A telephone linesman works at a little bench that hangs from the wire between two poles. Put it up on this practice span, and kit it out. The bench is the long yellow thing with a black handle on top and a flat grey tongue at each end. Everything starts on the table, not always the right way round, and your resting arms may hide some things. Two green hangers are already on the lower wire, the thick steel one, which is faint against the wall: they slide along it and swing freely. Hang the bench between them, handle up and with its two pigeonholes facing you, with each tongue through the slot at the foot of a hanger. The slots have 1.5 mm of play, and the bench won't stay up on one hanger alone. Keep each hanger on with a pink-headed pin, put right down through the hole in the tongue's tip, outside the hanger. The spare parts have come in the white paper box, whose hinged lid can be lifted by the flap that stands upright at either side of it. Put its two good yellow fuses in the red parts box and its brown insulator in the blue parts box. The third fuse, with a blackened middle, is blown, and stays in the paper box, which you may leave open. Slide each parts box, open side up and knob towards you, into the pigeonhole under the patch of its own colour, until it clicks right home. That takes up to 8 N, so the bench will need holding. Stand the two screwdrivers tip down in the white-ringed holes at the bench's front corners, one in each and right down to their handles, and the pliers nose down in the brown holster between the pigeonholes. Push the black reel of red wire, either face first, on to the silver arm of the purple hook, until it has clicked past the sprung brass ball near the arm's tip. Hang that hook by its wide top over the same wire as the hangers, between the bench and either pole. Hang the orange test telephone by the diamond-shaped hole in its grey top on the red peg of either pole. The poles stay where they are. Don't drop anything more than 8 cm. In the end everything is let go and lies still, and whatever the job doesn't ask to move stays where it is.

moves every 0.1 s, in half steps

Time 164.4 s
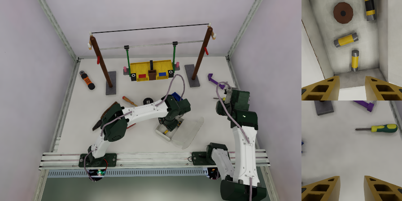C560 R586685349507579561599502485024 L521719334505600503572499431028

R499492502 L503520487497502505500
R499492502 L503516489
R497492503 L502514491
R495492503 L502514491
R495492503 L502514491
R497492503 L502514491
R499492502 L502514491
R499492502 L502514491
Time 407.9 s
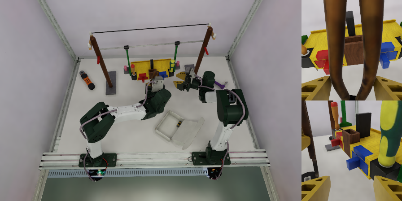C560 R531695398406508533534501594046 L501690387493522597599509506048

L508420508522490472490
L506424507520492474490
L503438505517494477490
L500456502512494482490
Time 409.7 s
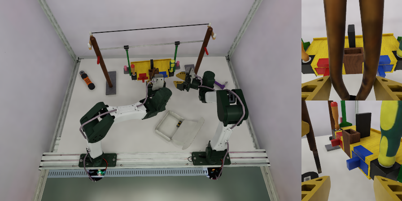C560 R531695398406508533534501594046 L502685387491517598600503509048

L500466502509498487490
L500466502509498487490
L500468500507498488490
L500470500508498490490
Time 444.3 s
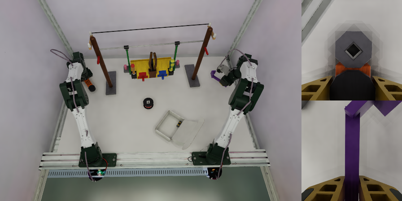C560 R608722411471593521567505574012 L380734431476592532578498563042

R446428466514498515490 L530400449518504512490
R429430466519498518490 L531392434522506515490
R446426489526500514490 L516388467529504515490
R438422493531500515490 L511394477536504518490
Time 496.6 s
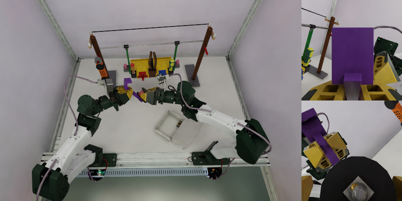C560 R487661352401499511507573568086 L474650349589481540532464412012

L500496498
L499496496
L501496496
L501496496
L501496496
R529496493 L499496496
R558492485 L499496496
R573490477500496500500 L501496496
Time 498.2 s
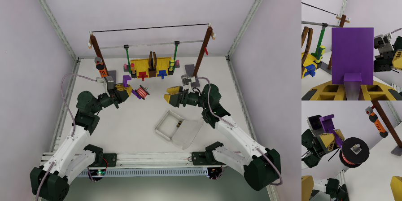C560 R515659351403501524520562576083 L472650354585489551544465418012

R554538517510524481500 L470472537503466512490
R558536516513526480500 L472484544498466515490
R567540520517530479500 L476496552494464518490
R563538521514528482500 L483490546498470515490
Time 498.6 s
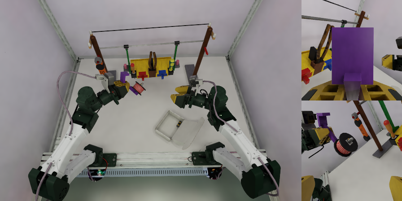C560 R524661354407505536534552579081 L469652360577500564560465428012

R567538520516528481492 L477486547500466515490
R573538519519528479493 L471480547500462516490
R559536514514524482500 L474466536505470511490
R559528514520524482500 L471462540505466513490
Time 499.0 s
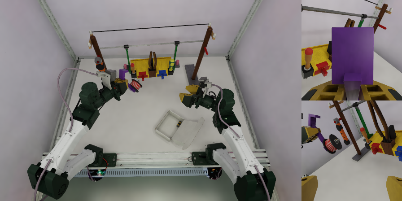C560 R535664357414507550549539578075 L467655366566511574573467440012

R561522513526524481500 L468466543504462516490
R578526521529532478493 L466468552503458520490
R585522524531534478493 L461468556503454520490
R555514515525522483495 L465466542506464515490
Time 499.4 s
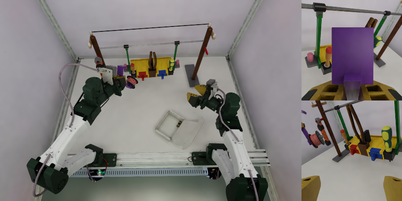C560 R547668361425508565565525572068 L463656373550521584585473455012

R556514517525522483500 L465466540505466513490
R561516520527522483500 L465464540505464513490
R561514520525522483500 L473458538507468511490
R563516521525524483493 L471460540505466513490
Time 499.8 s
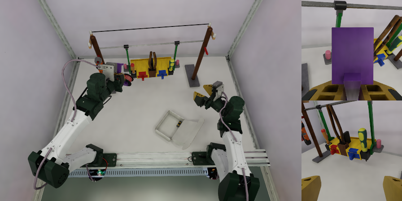C560 R557672364435507575576513564066 L460658379535529589593480470012

R562514523529522482493 L466460544506462515490
R552514520523518486500 L471460538507468513490
R530508511516510490500 L467462541505462511490
R506492500513502493500 L462464545502458510490
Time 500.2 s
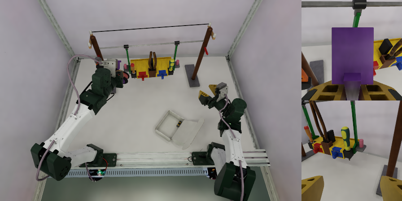C560 R564675367442505582582504557061 L457659385518535592598489485012

R499488496511500495500 L460460554503452512490
R499494496507500496500 L460462552505454511490
R499498496 L465462540508460508490
R499500496 L469462533511472501490
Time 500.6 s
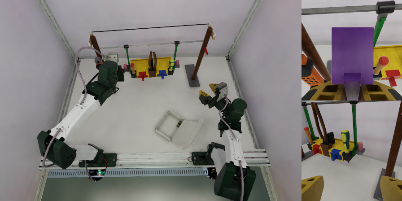C560 R564674367442503582582500558061 L453659392498539592600499502012

R499502496 L474460529512480497490
R499502496 L481458530513486493490
R499502496 L483458529513488493490
R499502496 L481460530515490492490
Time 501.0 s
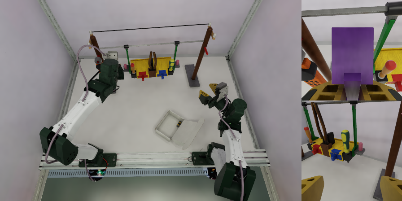C560 R564674367442503582582500558061 L451660395494539592600500506012

R499502496 L483460529515490492490
R499502496 L487458530515492492490
R499502496 L491454531516494492490
L494450526518494489490
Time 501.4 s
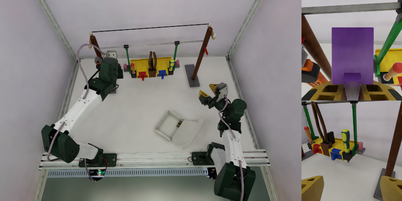C560 R564674367442503582582500558061 L449662397492541591600501508012

L497448521518496489490
L501446518518496489490
L501446518518498489490
L501446518518498489490
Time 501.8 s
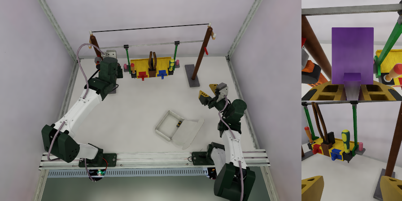C560 R564674366442503582582500558061 L449661397491540591600501509012

L501450518518498491490
L503450518518498489490
L503450518518498489490
L503450518518498489490
L503450518518498491490
L503450518518498489490
L502454516516498492490
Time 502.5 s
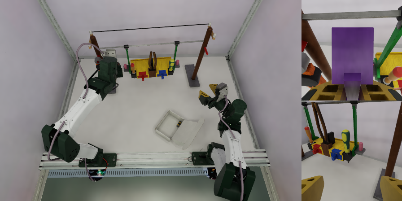C560 R564674366442503582582500558061 L449660398492539592600500509012

L501460512515498492490
L501464512513498493490
L501464512513498493490
L501464512513498493490
L501464512513498493490
L501464512513498493490
L501464512513498493490
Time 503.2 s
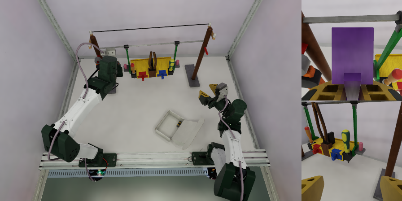C560 R564674366442503582582500558061 L449658398492537592600499509012

L501468510511498493490
L500480506509498496490
L499492504
hold
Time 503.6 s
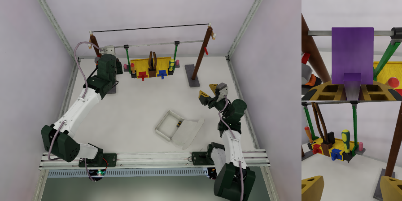C560 R564674366442503582582500558061 L449654399492533594600497509012

hold
L498504500
L498504500
L498506500
L496502517
L495500536501498498490
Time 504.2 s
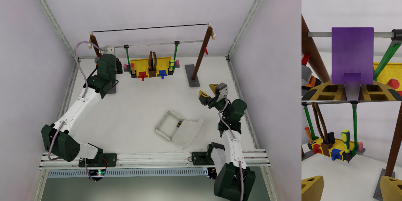C560 R564674366442503582582500558061 L449654400492533594599497510012

L494500551
L499498554
L502494549
L506492546504506499490
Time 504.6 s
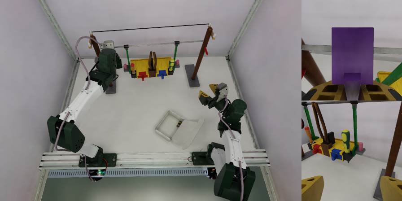C560 R564674366442503582582500558061 L447655409489533594599496513012

L505506530500506500490
L508518516499508502490
L510526506495508503490
L509528502495506503490
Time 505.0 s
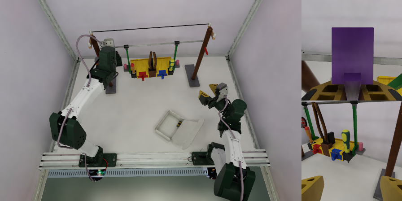C560 R564674366442503582582500558061 L447656412490532594599495513012

L507536502493506504490
L504538501493506504490
L506544499493506504490
L505550497493504504490
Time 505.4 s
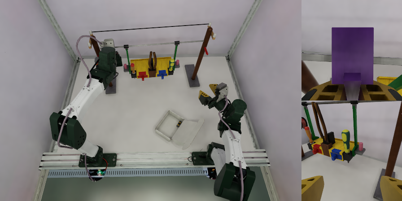C560 R564674366442503582582500558061 L447657412490532594599494513012

L505546495493506506490
L505532497495506503490
L508518498499506502490
L506514499
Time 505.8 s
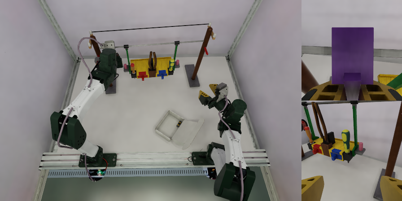C560 R564674366442503582582500558061 L447659412490532594599494512012

L505516497
L505520495497504503490
L505522495495504503490
L505522495495504503490
L505524495495504503490
L505524495495504503490
L505524495495504503490
L505524495495504503490
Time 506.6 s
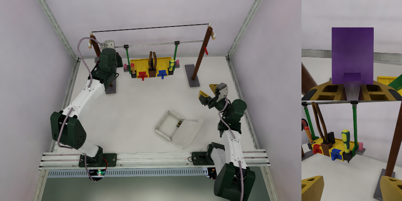C560 R564674366442503582582500558061 L447658413490531594599494512012

L505524495495506503490
L505520495495504503490
L505510495
L503506495
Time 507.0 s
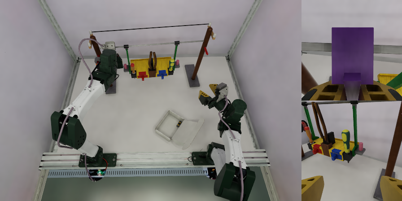C560 R564674366442503582582500558061 L447660412491532594599495512012

L503506495
L503506495
L503506495
L503506495
L503506495
L503506495
L503506495
L503506495
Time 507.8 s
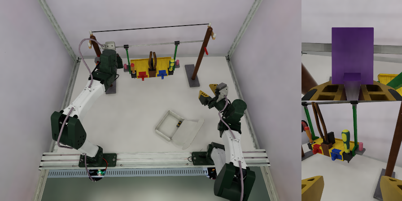C560 R564674366442503582582500558061 L447660412491532594599495512012

L501506496
L501506496
L501506496
L501506498
L500506498
L500504498498500500521
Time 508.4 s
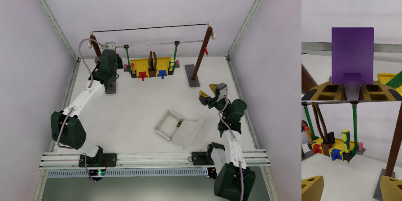C560 R564674366442503582582500558061 L447661412491532594599495511013

L500504498498500500521
L500504498498500500517
hold
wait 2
L502504468498498500500
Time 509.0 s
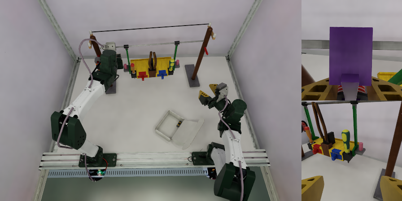C560 R564674366442503582582500558061 L447661412492533594599496510031

L507508438496496499500
L504504443
L501492438501492498500
L492494436501490498500
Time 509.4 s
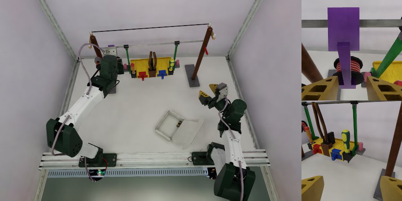C560 R564674366442503582582500558061 L450662403494534594600496507031

L494508419498492500500
L496504412498496500500
L491502434
L494510436496500501506
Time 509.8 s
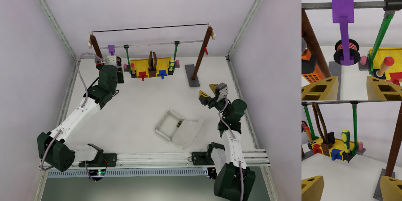C560 R564674366442503582582500558061 L451661390497534594600497504033

L498522436492506500506
L503530431490512501500
L503520448492510500500
L506516457494510500508
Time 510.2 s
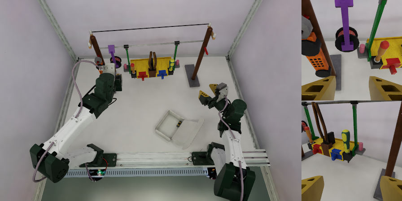C560 R564674366442503582582500558061 L451663381501535593600497500039

L507518463494508500508
L507520463494508500500
L504514468494508500500
L504512474496506499500
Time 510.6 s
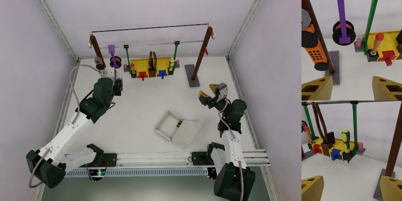C560 R564674366442503582582500558061 L451664375505536593600497495044

L503512479496506499500
L505516478494504500500
L505514480496504499500
L505512478496504499500
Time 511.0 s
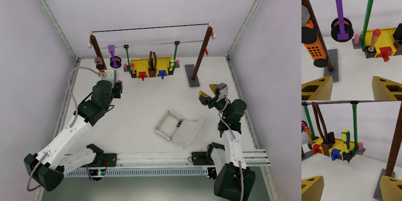C560 R564674366442503582582500558061 L451665372508537593600497493044

L502512485
L502508491
L503508497
L503510497
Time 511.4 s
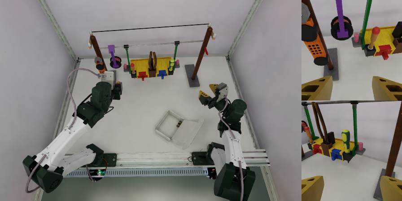C560 R564674366442503582582500558061 L451665371508537592600497492044

L503508497
L503508497
L503508497
L503508497
L504508499
L502506500
L502506500
L502506500
L502504500
L502504500
L500504500
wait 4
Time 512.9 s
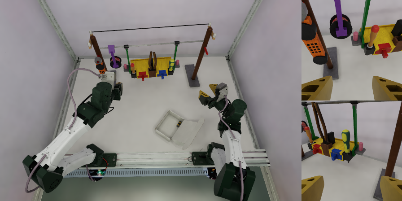C560 R564674366442503582582500558061 L452666371509538592600497492045

hold
hold
hold
hold
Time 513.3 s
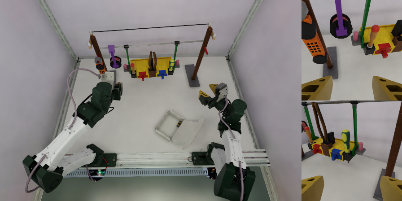C560 R564674366442503582582500558061 L452666371509538592600496492045

hold
hold
hold
hold
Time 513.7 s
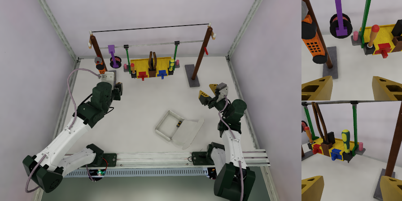C560 R564674366442503582582500558061 L452666371509538592600496492045

hold
hold
hold
hold
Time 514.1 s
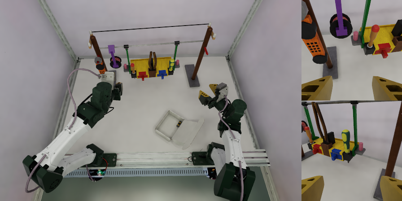C560 R564674366442503582582500558061 L452666371509538592600496492045

hold
hold
hold
hold
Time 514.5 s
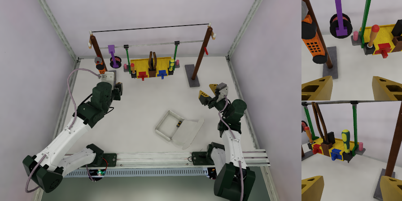C560 R564674366442503582582500558061 L452666371509538592600496492045

done
